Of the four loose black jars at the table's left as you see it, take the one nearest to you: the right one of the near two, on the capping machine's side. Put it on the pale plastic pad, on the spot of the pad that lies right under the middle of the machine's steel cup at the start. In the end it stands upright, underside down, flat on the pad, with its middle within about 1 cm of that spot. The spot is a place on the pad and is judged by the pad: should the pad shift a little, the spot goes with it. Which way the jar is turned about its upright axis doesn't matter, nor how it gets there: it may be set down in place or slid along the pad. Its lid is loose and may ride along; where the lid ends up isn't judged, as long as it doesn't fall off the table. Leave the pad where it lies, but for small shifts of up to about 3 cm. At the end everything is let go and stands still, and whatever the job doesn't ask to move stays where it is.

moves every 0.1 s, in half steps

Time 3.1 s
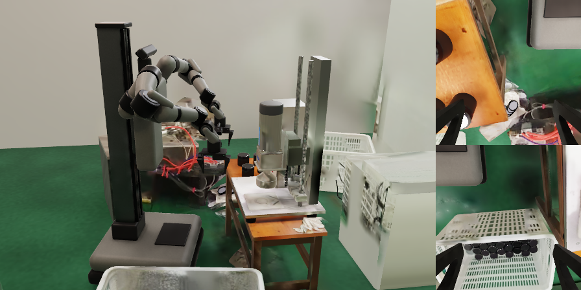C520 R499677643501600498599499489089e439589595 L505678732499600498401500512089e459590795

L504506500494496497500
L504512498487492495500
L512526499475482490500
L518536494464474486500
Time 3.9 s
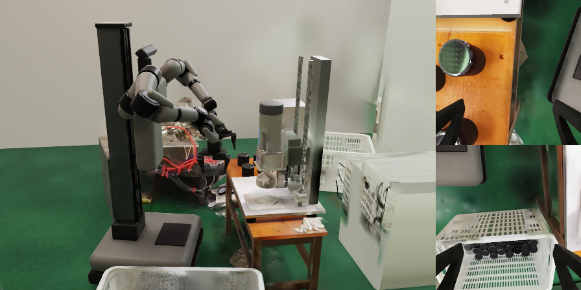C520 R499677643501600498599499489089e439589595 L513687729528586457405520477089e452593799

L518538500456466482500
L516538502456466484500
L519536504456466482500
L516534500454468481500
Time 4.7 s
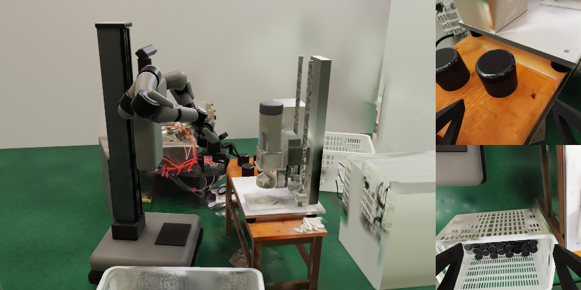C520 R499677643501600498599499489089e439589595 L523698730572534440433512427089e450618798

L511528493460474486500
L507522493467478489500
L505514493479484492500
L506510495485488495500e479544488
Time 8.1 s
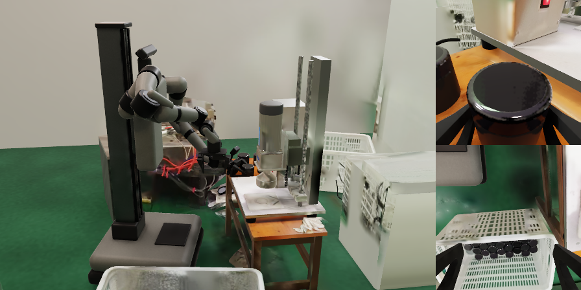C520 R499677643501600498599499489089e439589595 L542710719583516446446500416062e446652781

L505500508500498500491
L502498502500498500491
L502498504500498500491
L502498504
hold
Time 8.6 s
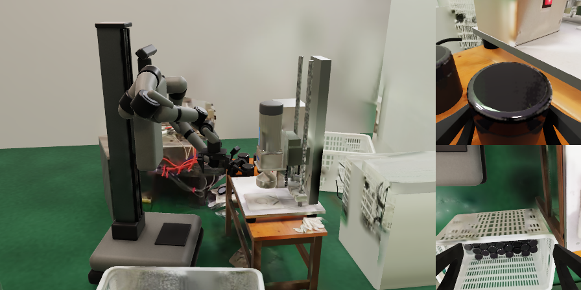C520 R499677643501600498599499489089e439589595 L542710719583516447446500416062e446652781

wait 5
L502482498
L502466496
L503426490
L505398485
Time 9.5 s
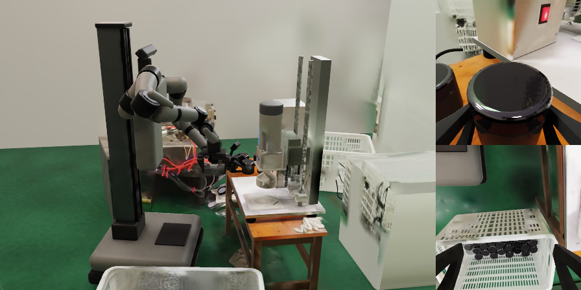C520 R499677643501600498599499489089e439589595 L542701717583516447446500416062e446649784

L506406443500506498490e506480516
L509434411502510498490e506518481
L502476377498512500490
L500492363496512500490
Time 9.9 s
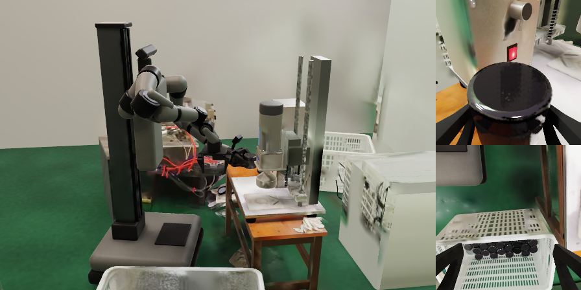C520 R499677643501600498599499489089e439589595 L543690699580516442441500419062e448650781

L502500357498512498490
L508496362498512496490e510562404
L509496368498512498490e506558401
L503504373496512500490
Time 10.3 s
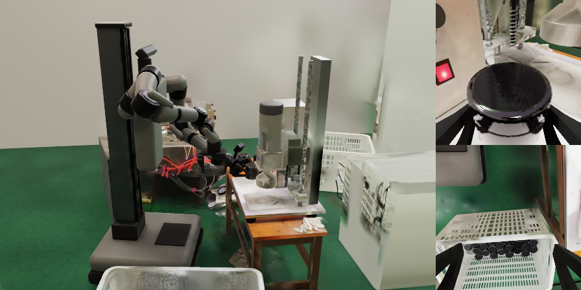C520 R499677643501600498599499489089e439589595 L544691674575516436435500424062e451661764

L501508395498510500490
L499510412500508500490
L500502440498506498490e497518446
L500498458498506498490e488518459
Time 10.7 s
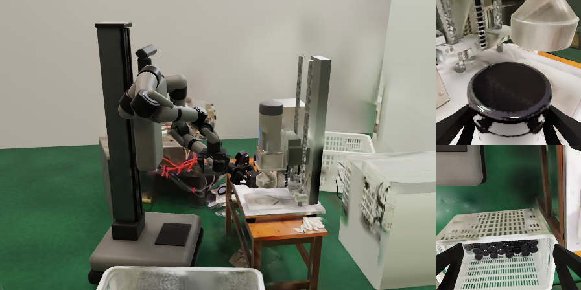C520 R499677643501600498599499489089e439589595 L544694659572516432432500427062e453664752

L500498482
L499504494
hold
hold
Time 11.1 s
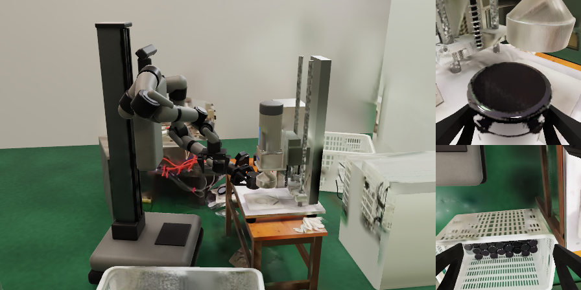C520 R499677643501600498599499489089e439589595 L544695658572517432431500427062e451666750

hold
hold
hold
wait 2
L508506483
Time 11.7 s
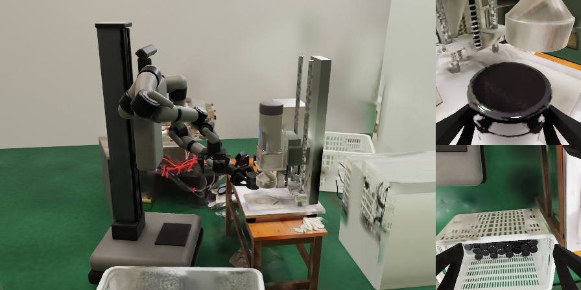C520 R499677643501600498599499489089e439589595 L544695657571517432431500428062e452666749

L515514466
L519508454
L521500452
L525492451e510502443
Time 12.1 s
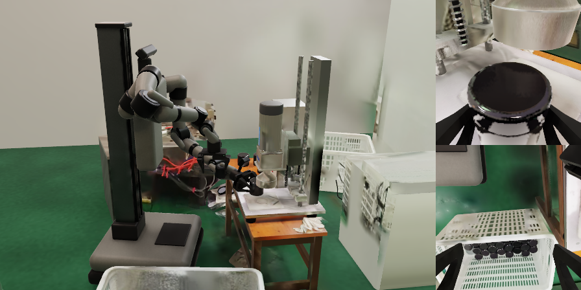C520 R499677643501600498599499489089e439589595 L548698650571518432431500428062e455666741

L525488451e510500443
L519492450
L513498450
L513496471
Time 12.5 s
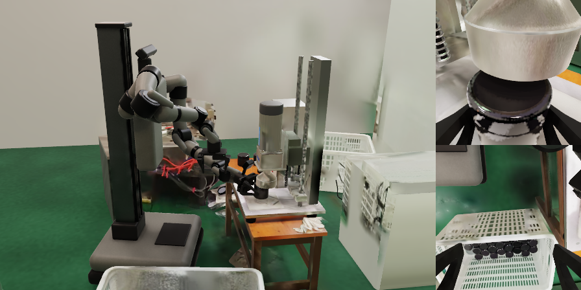C520 R499677643501600498599499489089e439589595 L551698641571517432431500428062e458664731

L514494476
L514494476
L510494477
L506502483
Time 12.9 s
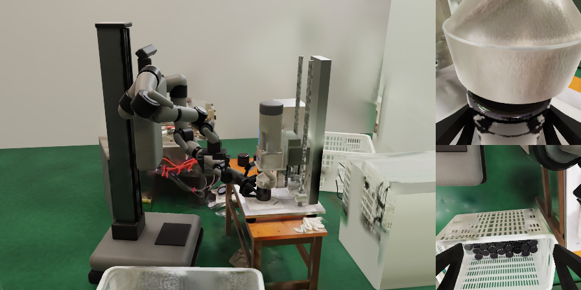C520 R499677643501600498599499489089e439589595 L553698637571517432431500428062e460663726

L505506487e500498478
L507502489e498498480
L501504492
L495508492
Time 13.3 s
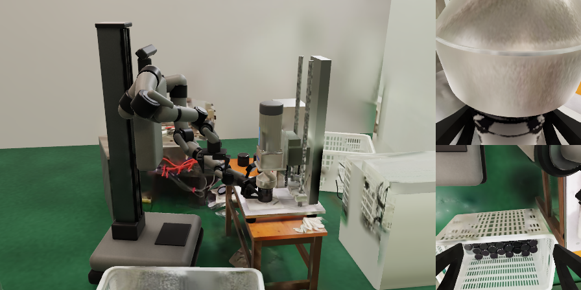C520 R499677643501600498599499489089e439589595 L555699635571516432431500428062e460662723

L498512496
L498512498
L498508496
L498506498
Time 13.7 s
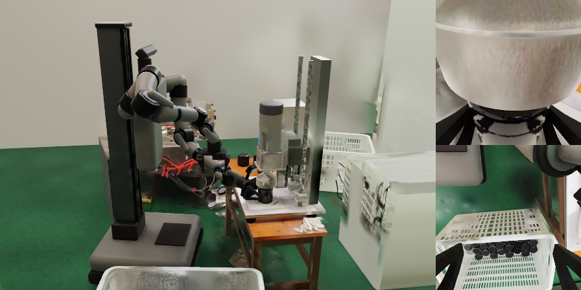C520 R499677643501600498599499489089e439589595 L555700635572515432431500428062e461662722

L498506498
L498506500
L498506500
L496506500
L496506500
L498506500
L498504500
L498506502
L498504500
hold
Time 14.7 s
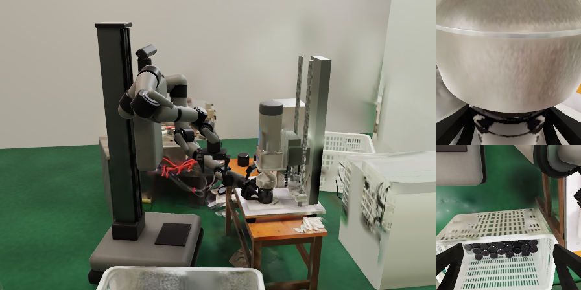C520 R499677643501600498599499489089e439589595 L555700635572515432431500428062e461662722

L498502500500500500528
L498502500500500500528
L500500500500500500521
hold
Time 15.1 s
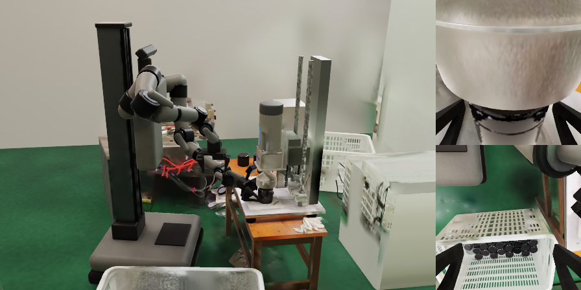C520 R499677643501600498599499489089e439589595 L555700635571515432431500428088e461662722

hold
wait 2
L496490502
L494482505
L485480516
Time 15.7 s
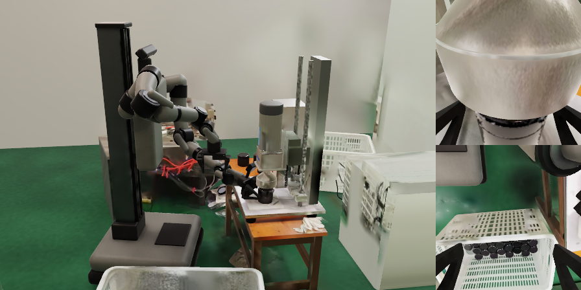C520 R499677643501600498599499489089e439589595 L555697635571515431431501428088e459663724

L474490521
L456496543
L443496556
L445498556
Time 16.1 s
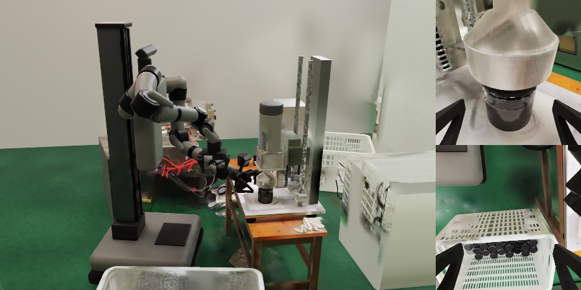C520 R499677643501600498599499489089e439589595 L547693643571514431431501428088e452667734

L453506549e447520548
L467504531e456514525
L476506519
L493504511
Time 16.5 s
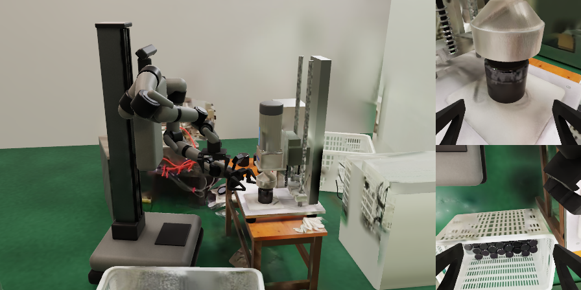C520 R499677643501600498599499489089e439589595 L540694648571515431431499428088e445669740

L501500506
hold
hold
hold
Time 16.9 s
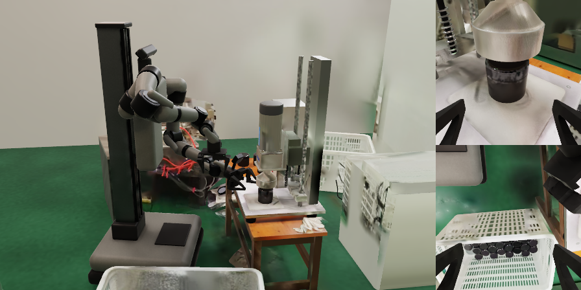C520 R499677643501600498599499489089e439589595 L540694648571515431431500428088e445669740

hold
hold
hold
hold
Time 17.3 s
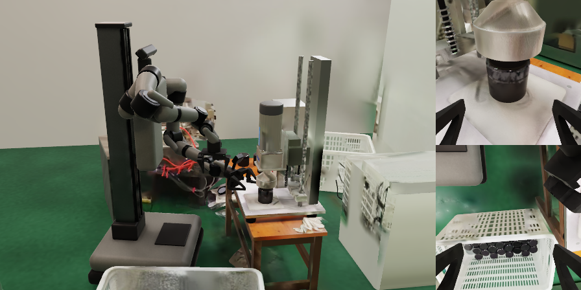C520 R499677643501600498599499489089e439589595 L540694648571515432431500428088e445669740

hold
hold
hold
hold
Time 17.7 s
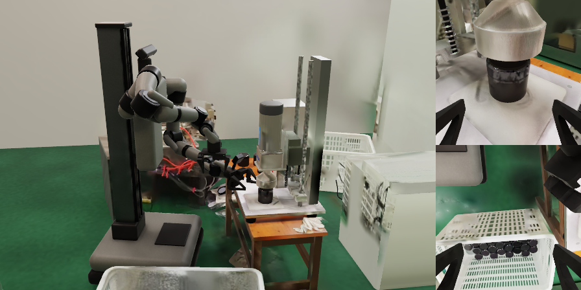C520 R499677643501600498599499489089e439589595 L540694648571515432431500428088e445669740

done
